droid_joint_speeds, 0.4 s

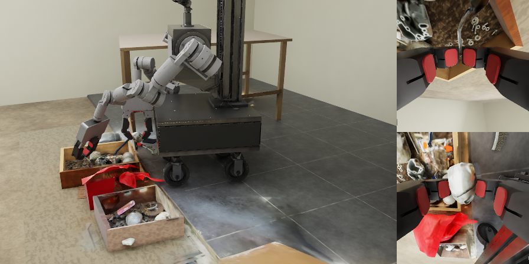R joints 117 -102 38 103 18 -121 -36, 366 -155 163, 6 11 -99, -99 -14 -7, 34. L joints -129 -116 166 -30 -17 41 145, 682 -61 101, 41 -31 -86, 63 78 2, 2. Torso joints 19. Base. Camera 329 1919 949, -15 -93 -34, -99 16 0

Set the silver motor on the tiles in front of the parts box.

[0.10, 0.03, -0.03, 0.06, 0.12, -0.09, 0.10, 0.77, 0.01, 0.00, 0.00, 0.01, 0.01, -0.03, -0.02, 0.99, -0.020, 0.000, 0.000, 0.000]
